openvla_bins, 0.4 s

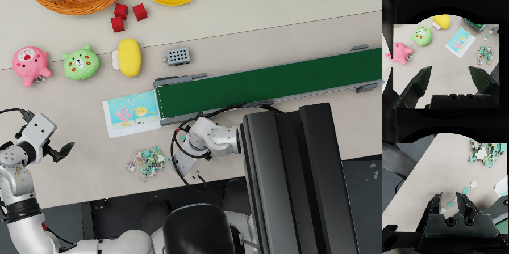R 13 55 1213, -7 22 97, -79 -61 8, 29. L -306 15 1097, 41 -36 84, 77 63 -11, 76. Camera 1240, 0 -16 -99

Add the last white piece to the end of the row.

76 145 127 125 123 129 90 128 128 128 128 128 128 236
